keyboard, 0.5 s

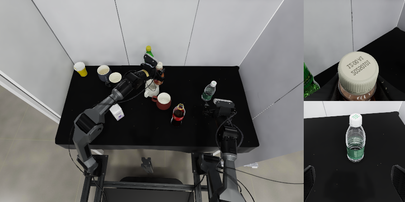R 311 767 375, 11 54 84, 99 1 -13, 95. L 28 705 568, 58 46 67, 75 1 -66, 36. Camera 977, -2 88 47, 100 2 0

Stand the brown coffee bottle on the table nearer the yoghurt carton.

R> a18 r5 s29 k1 q4 L> a74 r1 s6 q6 x36
